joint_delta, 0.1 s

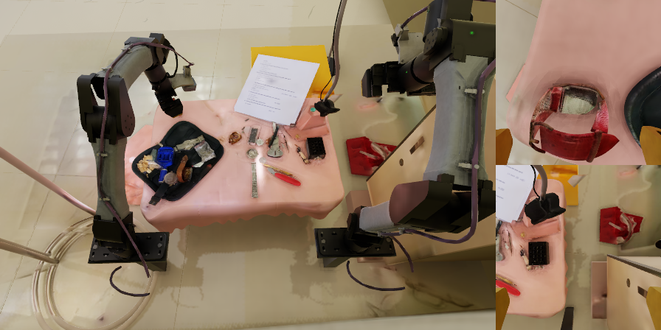R joints -12 78 99 -84 -5 -12, 276 -354 319, 46 0 -89, 1 -100 1, 93. L joints -8 137 119 -68 5 58, 472 228 53, 5 -10 -99, -91 -41 -1, 84. Camera -187 -27 835, 47 1 -88, -2 -100 -2

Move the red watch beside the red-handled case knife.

L498522474537505507501
